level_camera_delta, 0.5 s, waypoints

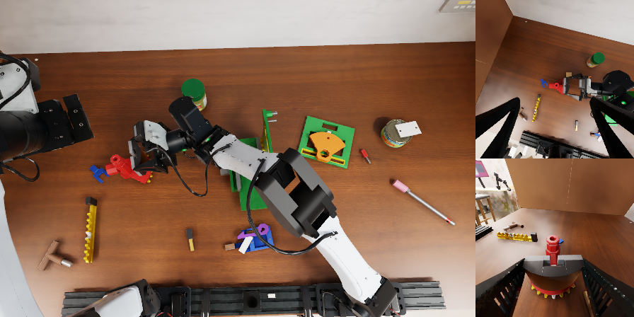R -261 690 279, -94 26 -20, -21 -1 98, 78. L -309 433 226, -17 84 52, 95 0 31, 97. Camera 785, -1 93 36, 100 1 0

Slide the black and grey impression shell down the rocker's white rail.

R501522499500500499498 L500500500500500500500
